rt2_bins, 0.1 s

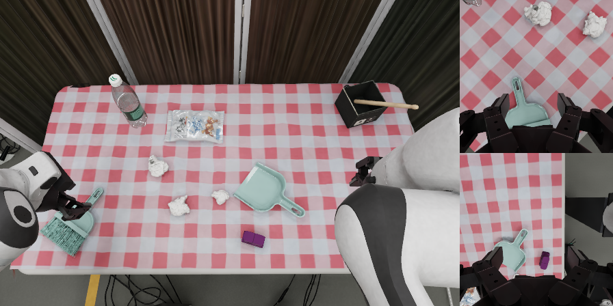R 329 -249 312, 1 2 -100, -100 0 -1, 85. L 360 381 161, 23 -15 -96, -68 -73 -4, 63. Camera 186 -15 890, 39 3 -92, 5 -100 -1

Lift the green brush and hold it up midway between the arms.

0 128 128 128 128 128 128 0 129 134 119 125 126 138 65
